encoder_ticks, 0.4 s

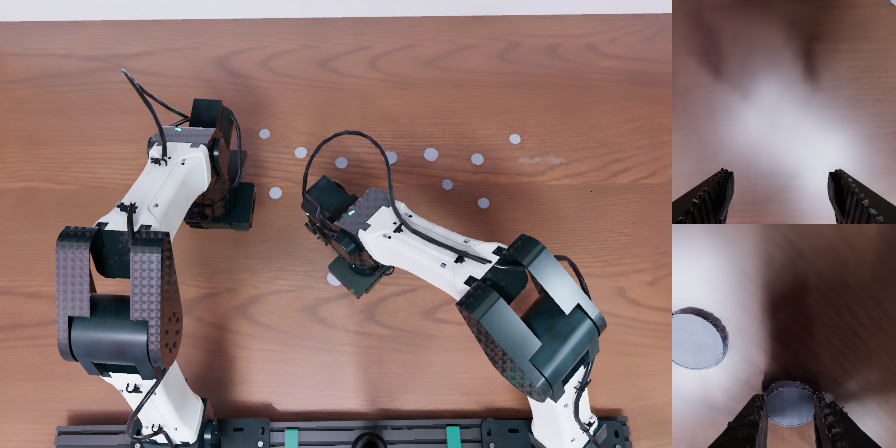R joints 46 118 78 -50 0 0, 260 11 16, 0 -1 -100, 71 -70 0, 24. L joints -5 110 73 -54 1 0, 335 229 54, -2 0 -100, -7 -100 0, 38. Camera 30 25 906, 33 4 -94, 0 -100 -4
2571,3396,2935,1481,2051,2046,24,1995,3300,2878,1431,2062,2053,38

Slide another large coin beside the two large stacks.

2571,3391,2943,1478,2049,2047,35,1995,3300,2878,1431,2062,2053,39
